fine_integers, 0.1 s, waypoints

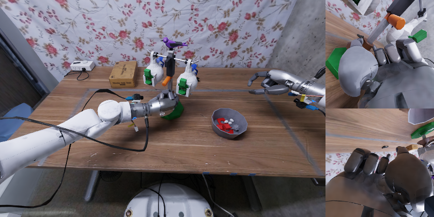R 595 -345 151, 25 66 -71, -97 17 -18, 26, tips -40 -142 235, -39 -177 235, -13 -138 139, 5 -143 129, 24 -148 124. L 608 4 114, 97 -25 6, -26 -97 6, 35, tips -58 146 225, -58 192 226, -25 148 130, -6 152 122, 13 163 111. Camera 111 24 538, 69 1 -73, 0 -100 -1
59531,-34548,15120,-16111,17838,4609,2642,-3990,-14243,23501,-3858,-17713,23454,-1277,-13828,13926,506,-14336,12929,2419,-14842,12354,60806,358,11417,20041,-1989,21069,3504,-5825,14570,22546,-5777,19186,22616,-2486,14776,12998,-578,15220,12229,1250,16275,11099

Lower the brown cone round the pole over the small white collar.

59536,-34522,15135,-16106,17842,4601,2956,-3964,-14306,23481,-3831,-17632,23426,-1281,-13836,13915,504,-14340,12925,2419,-14842,12353,60806,358,11417,20162,-1940,21018,5049,-5841,14541,22554,-5776,19187,22616,-2487,14777,12997,-577,15220,12230,1250,16276,11099
